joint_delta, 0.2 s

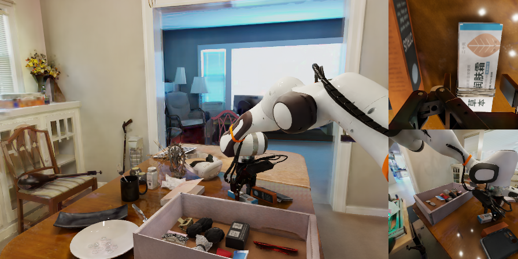R joints -33 53 -16 -78 18 131 -27, 527 -514 19, 0 0 -100, 45 89 0, 65. Camera 197 548 539, 47 -86 -19, -88 -48 -1

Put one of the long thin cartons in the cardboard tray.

R500500499503499497501499
